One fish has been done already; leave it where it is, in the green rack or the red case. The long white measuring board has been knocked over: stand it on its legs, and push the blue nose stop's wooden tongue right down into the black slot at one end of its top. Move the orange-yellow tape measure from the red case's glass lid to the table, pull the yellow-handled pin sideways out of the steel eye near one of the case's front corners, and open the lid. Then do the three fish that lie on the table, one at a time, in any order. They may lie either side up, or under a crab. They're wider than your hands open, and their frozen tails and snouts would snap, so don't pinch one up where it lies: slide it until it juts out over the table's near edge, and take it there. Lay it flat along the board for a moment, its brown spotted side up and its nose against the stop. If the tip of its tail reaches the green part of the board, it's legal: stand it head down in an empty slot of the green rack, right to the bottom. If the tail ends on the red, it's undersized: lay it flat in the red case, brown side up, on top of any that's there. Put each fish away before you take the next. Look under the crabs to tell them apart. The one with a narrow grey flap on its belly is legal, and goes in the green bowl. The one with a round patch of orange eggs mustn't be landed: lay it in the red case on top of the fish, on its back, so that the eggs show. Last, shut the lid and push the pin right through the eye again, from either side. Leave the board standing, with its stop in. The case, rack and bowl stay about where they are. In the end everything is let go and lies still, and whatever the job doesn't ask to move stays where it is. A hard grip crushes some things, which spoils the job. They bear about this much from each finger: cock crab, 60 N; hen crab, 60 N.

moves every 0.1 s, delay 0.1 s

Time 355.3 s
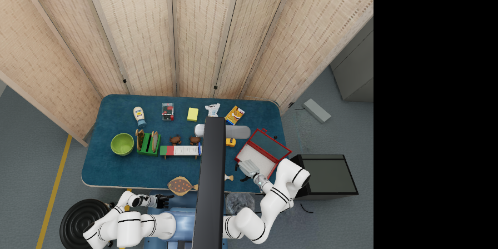C564 R585790312448581474470511595053e609689290 L486822286587499549500600501023e406746238

R511498501
hold
hold
hold
Le492493511
Le484486522
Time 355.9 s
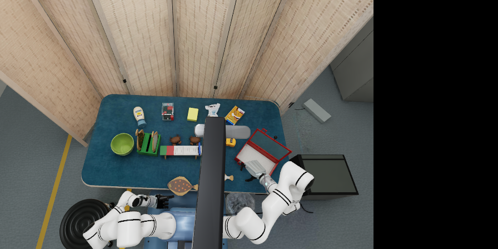C564 R590789312446581477473510596053e612689287 L486823286587500550500600500023e405745239

Le483484528
Le485483531
Le486481535
Le488479539
Le490478543
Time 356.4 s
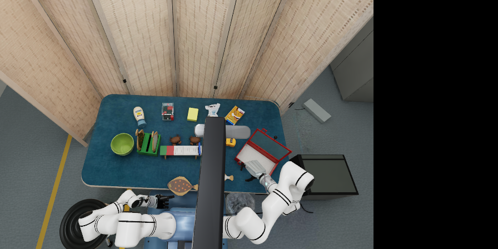C564 R590789312446581477473510596053e612689287 L486823286587500549500600500023e400739250

Le493477545
Le497478546
L499499499e501478546
L499498499e505478549
Le510477555
